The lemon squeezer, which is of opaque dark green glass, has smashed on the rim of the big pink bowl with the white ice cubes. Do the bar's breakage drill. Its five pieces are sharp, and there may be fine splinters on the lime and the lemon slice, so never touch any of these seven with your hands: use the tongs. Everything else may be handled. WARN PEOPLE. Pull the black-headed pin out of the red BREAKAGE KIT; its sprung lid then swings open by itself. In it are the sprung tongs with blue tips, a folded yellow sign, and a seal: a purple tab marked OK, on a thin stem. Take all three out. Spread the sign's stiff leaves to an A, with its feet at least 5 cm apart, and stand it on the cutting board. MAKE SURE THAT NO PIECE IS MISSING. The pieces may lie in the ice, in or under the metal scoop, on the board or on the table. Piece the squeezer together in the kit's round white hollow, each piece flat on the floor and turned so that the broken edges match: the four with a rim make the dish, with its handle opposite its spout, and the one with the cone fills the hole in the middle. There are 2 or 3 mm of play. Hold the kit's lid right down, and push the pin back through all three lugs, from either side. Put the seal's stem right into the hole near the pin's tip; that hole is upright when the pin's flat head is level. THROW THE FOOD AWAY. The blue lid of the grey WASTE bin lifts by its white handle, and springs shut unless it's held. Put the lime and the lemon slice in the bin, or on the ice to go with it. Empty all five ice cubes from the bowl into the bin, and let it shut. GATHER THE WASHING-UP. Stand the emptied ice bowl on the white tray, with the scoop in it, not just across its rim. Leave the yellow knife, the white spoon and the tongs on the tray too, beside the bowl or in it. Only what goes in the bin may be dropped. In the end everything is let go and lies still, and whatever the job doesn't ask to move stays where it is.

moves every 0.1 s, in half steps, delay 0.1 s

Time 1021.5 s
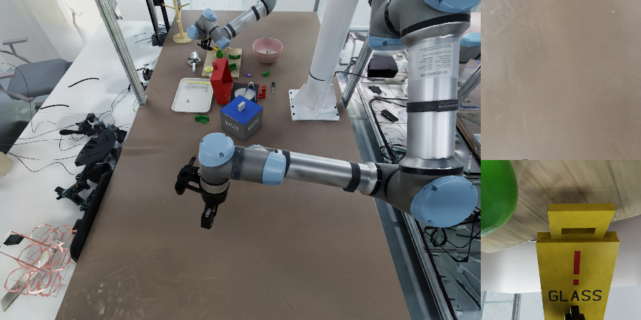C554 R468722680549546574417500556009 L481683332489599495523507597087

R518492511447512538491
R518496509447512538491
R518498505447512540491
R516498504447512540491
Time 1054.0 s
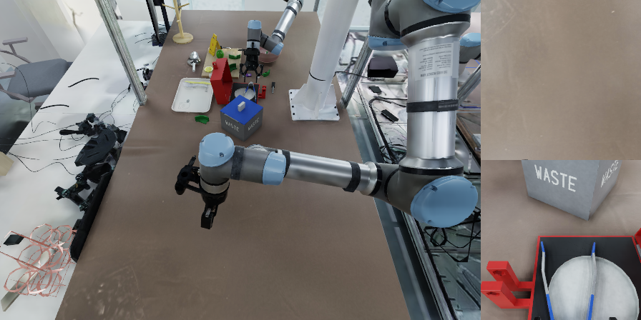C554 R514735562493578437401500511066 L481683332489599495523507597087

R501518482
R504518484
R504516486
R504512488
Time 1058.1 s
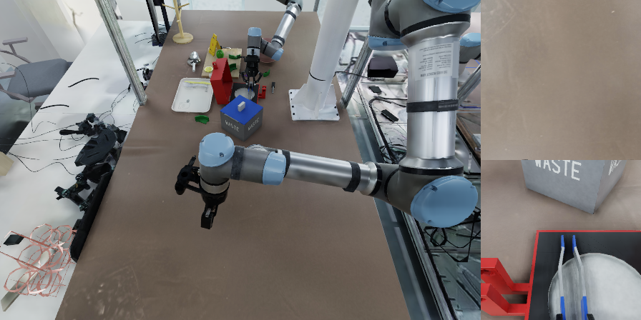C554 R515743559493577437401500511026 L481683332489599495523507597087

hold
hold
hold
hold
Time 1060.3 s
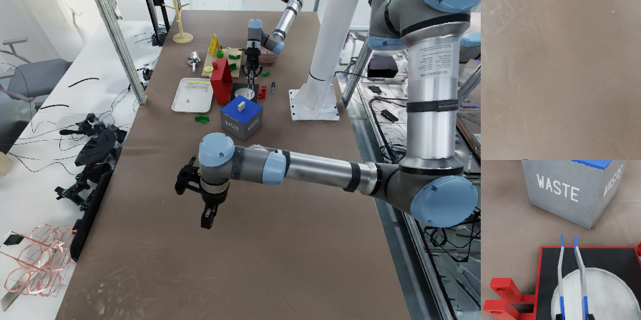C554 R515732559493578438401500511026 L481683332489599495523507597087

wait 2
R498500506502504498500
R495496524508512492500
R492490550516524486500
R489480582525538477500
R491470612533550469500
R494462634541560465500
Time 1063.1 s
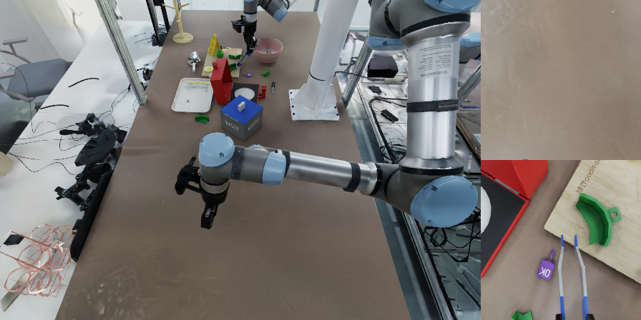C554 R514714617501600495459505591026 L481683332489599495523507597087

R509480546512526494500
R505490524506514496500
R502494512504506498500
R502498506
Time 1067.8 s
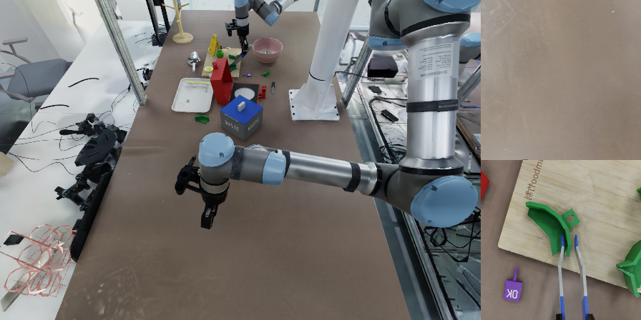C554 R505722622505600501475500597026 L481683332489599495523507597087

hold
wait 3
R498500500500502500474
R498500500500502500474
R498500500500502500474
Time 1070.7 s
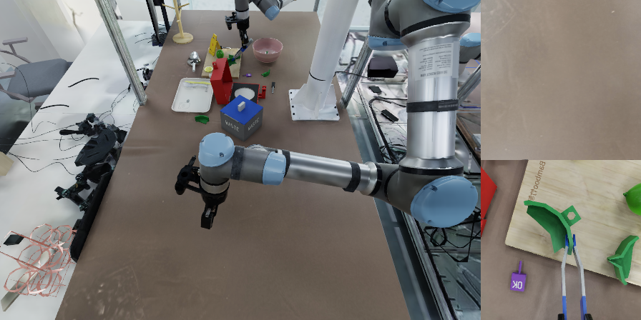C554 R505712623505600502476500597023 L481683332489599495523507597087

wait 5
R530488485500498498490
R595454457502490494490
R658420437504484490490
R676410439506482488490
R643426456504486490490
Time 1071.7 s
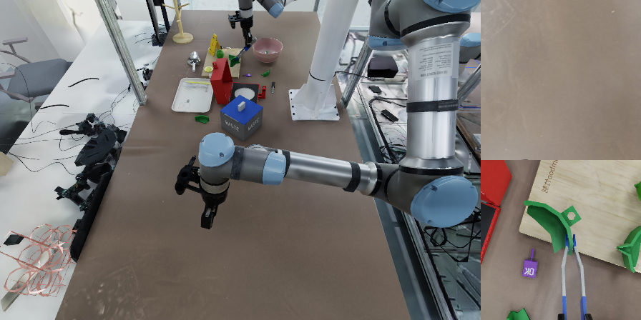C554 R513708618507600502473500596023 L481683332489599495523507597087

R595450475504490494490
R554474488502496496490
R528488497
R514496500
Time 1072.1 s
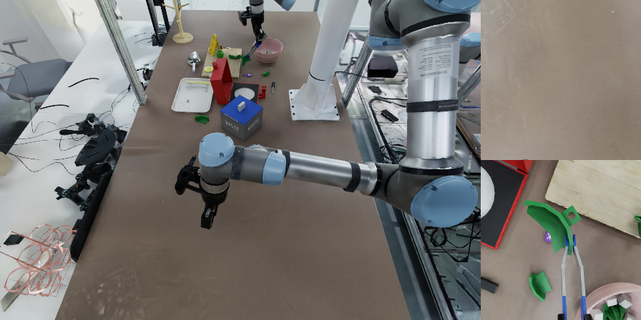C554 R527700614510599504468500595023 L481683332489599495523507597087

R508500502
R504500502
R504502502
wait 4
R494512484
R474538441500496498490
R448570378502492496490
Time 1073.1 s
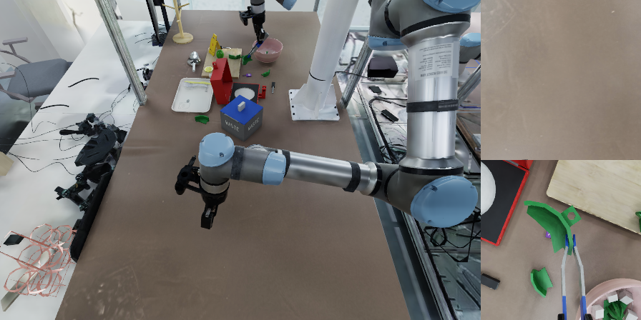C554 R528700613511599504468499595023 L481683332489599495523507597087

R428596310502488494490
R423604260504486492490
R440580300502488494490
R450566301502488494490
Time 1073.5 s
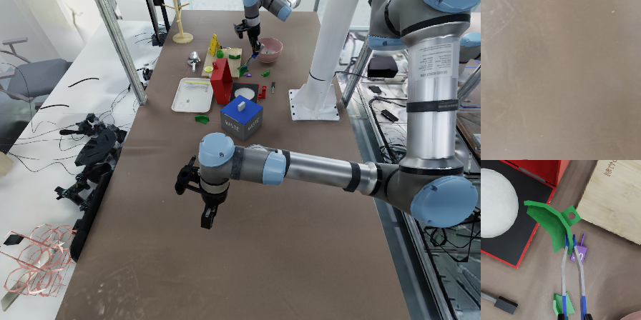C554 R521710595513599505464500593023 L481683332489599495523507597087

R465544339502492494490
R476530385502494496490
R486518426
R493508460
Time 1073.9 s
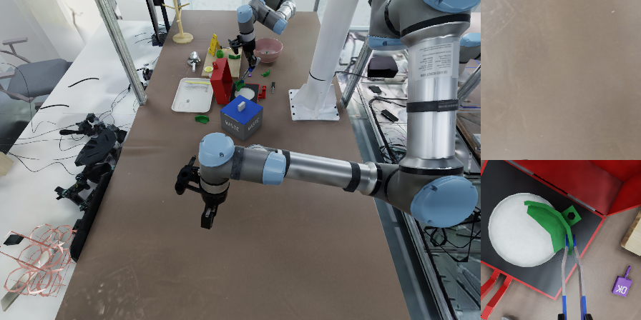C554 R516717575515599507461500592023 L481683332489599495523507597087

R497504480
R498502490
R498500494
hold
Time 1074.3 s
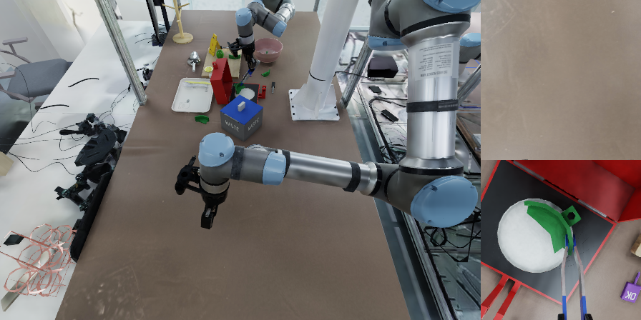C554 R515717571515599507460500592023 L481683332489599495523507597087

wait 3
R500504498
R500508500
R500512500
R500514500
R500514500
R500514500
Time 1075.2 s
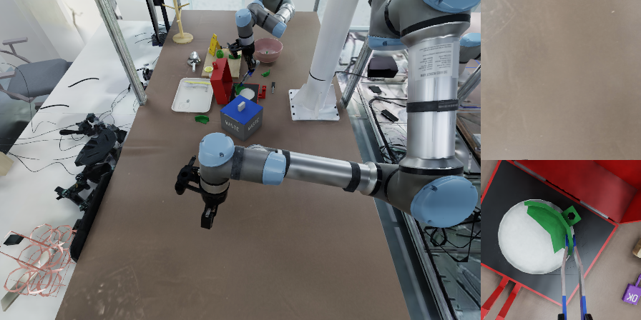C554 R515718571515599507460500592023 L481683332489599495523507597087

R500514502
R500512502
R500512502
R502512502
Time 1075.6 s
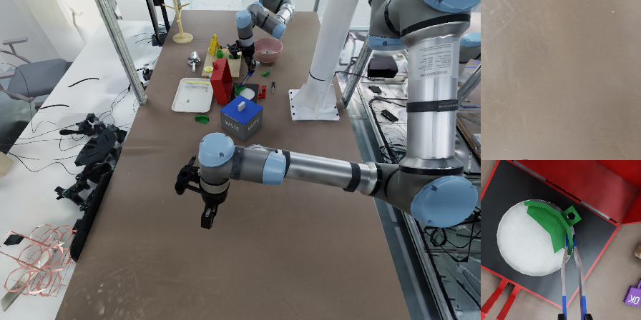C554 R515720571515599507460500592023 L481683332489599495523507597087

R502510502
R500508502
R498508502
R498508504
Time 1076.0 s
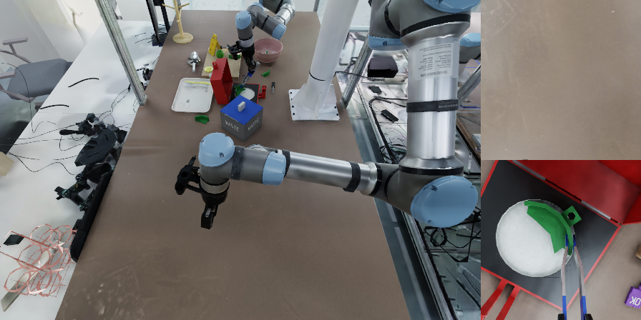C554 R515721571515599507460500592023 L481683332489599495523507597087

R498508504
R498508504
R496508504
R496506504
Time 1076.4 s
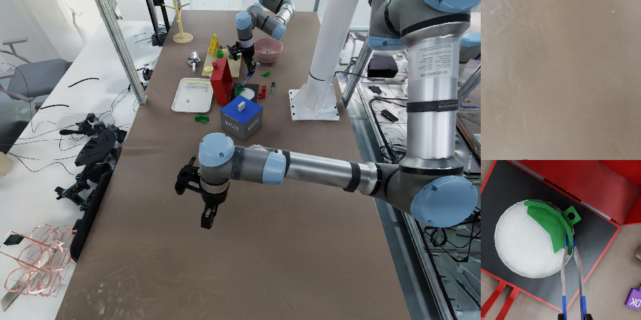C554 R515721571515599507460500592023 L481683332489599495523507597087

R494506504
R494506504
R494504504
R496502504
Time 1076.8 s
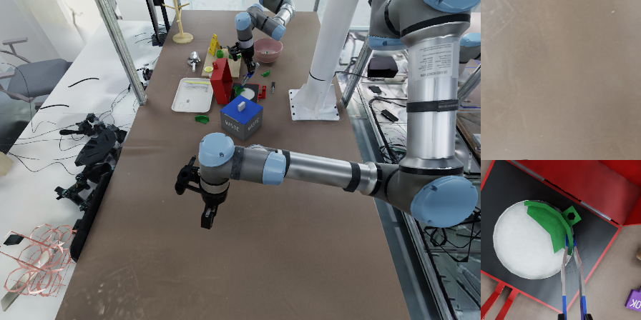C554 R514722571515599507460500592023 L481683332489599495523507597087

R496502504
R498500504
R498500504
R498500504
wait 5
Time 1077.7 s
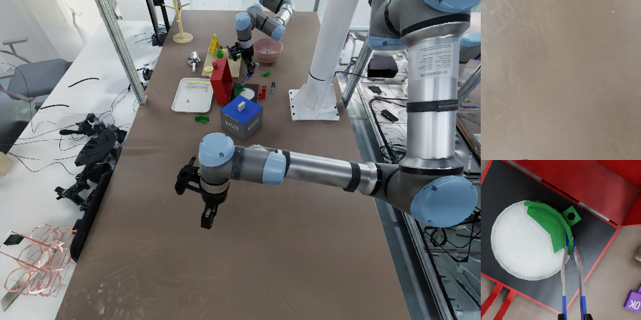C554 R514722571515599507460499592023 L481683332489599495523507597087

hold
hold
R500500498498500500514
R500500498498500500505
hold
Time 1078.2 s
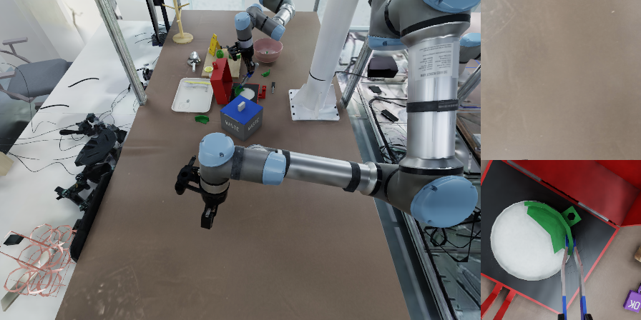C554 R514722571515599507460500592023 L481683332489599495523507597087

hold
hold
hold
hold
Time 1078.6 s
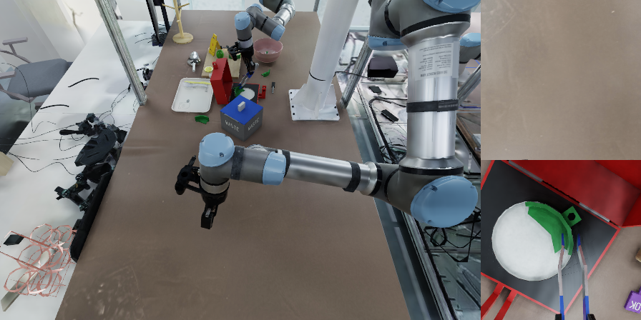C554 R514722571515599506460500592028 L481683332489599495523507597087

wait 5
R500488502
R500476502
R500468500
R500458498
R500454498
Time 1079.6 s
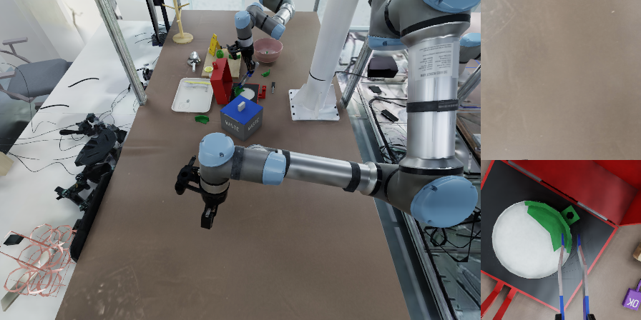C554 R514721572515599506460500592028 L481683332489599495523507597087

R500460498
R500470498
R500482498
R500490498
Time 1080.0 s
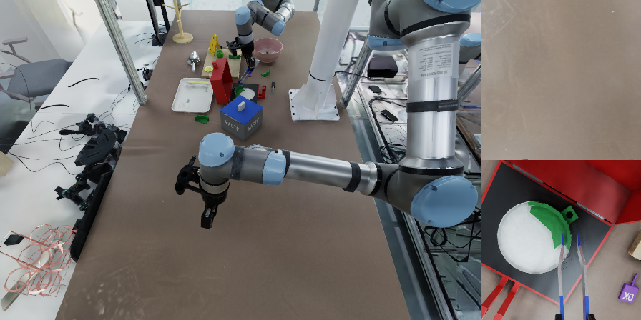C554 R514716572515599506460500592028 L481683332489599495523507597087

R498494498
R498496498
R498496498
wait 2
R495476528500512502500
R489434582502538504500
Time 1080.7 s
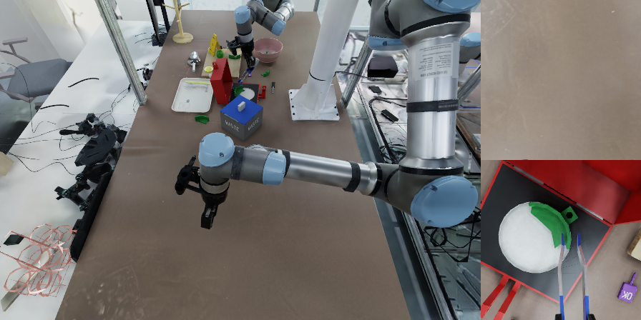C554 R514715572515599506460500592028 L481683332489599495523507597087

R487414610502552506500
R491424600502546504500
R494446572500534504500
R499470542500520502500
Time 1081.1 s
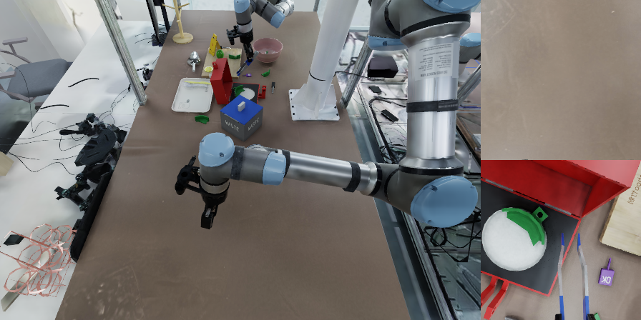C554 R512707581514599504476499597028 L481683332489599495523507597087

R501486522500510502500
R500496512
R500500506
R500502504
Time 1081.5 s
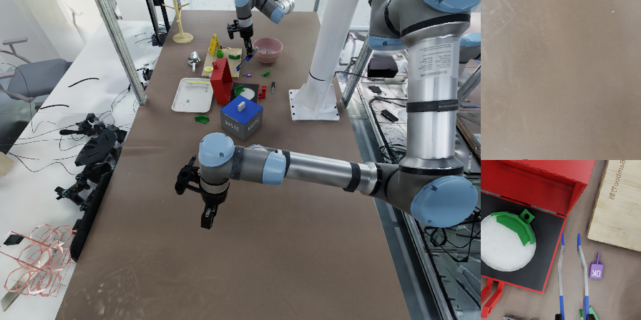C554 R512704585513599503481499598028 L481683332489599495523507597087

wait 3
R496506514500506500500
R489514542500520502500
R479524585500540504500
R470532633500562506500
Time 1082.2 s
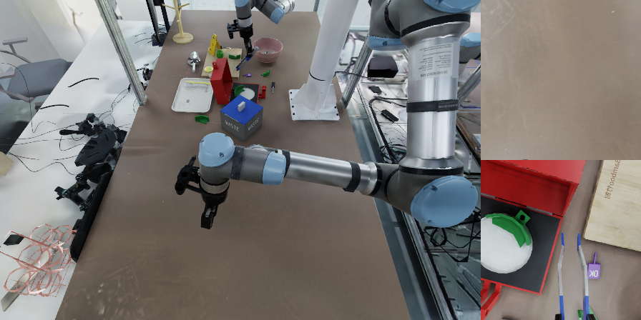C554 R512705587513599503485499599028 L481683332489599495523507597087

R467536673500582506500
R472534699500592508500
R480528705500596506500
R490520688498588506500
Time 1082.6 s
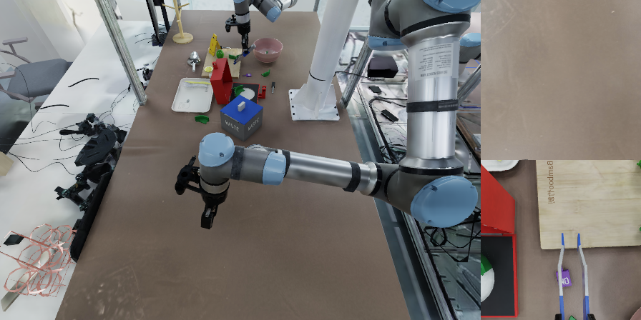C554 R508709606511599500515499599028 L481683332489599495523507597087

R499512648498568504500
R501506600498546502500
R502502558498526502500
R501500530500514500500
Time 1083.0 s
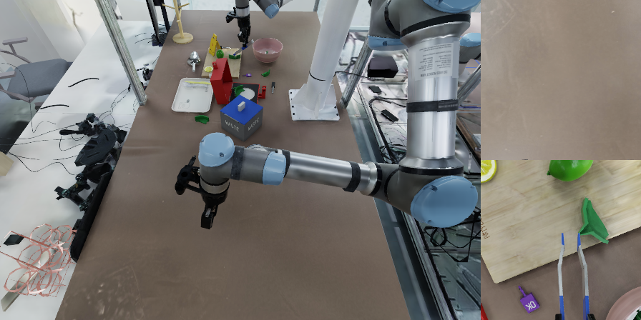C554 R507711625508600496544500590028 L481683332489599495523507597087

R500498512500506500500
R500498504
R500500502
R502500500
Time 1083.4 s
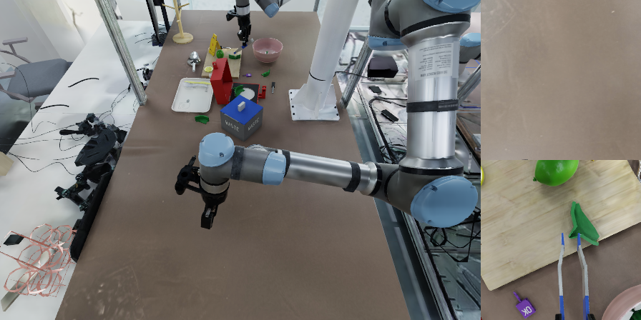C554 R507711627508600496548500588028 L481683332489599495523507597087

hold
R492504506
R482508513
R473514519
R475512517
R473514517
R473516517
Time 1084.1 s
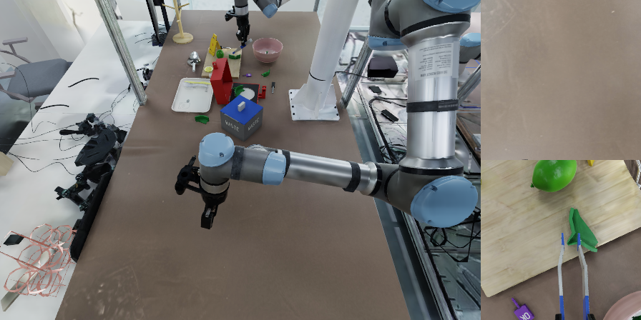C554 R505712629508600496548500588028 L481683332489599495523507597087

R473516517
R473518517
R475516517
R476516515
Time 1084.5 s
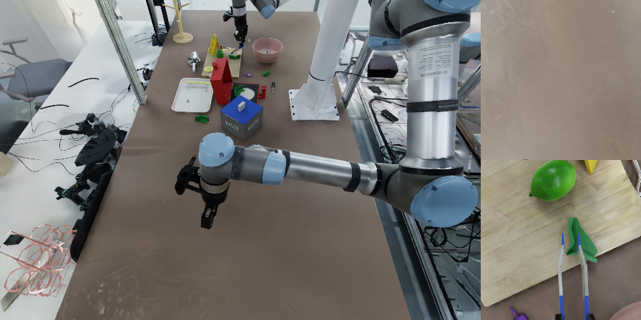C554 R502714632508600496548500588028 L481683332489599495523507597087

R478514513
R482510511
R486512506
R490514504
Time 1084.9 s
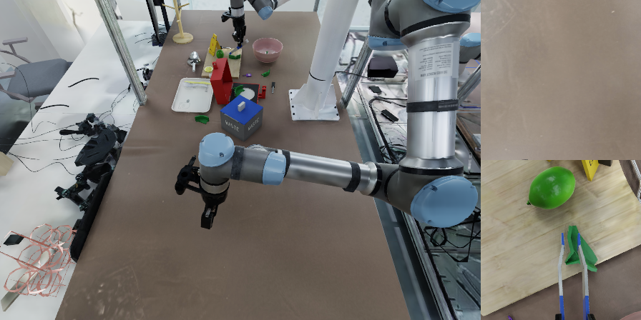C554 R499715633508600496548500588028 L481683332489599495523507597087

R492516502
R494516502
R494516502
R496514500
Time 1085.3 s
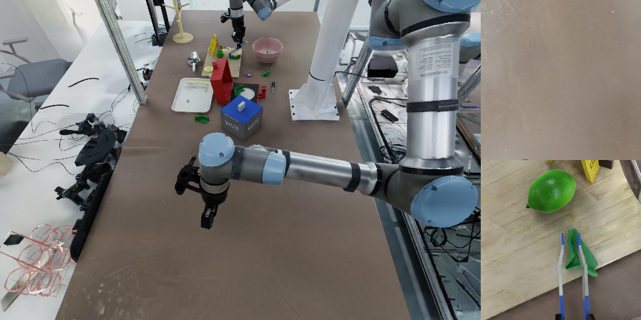C554 R498717634508600496548500588028 L481683332489599495523507597087

R498514500
R500512498
R500512498
R500512498
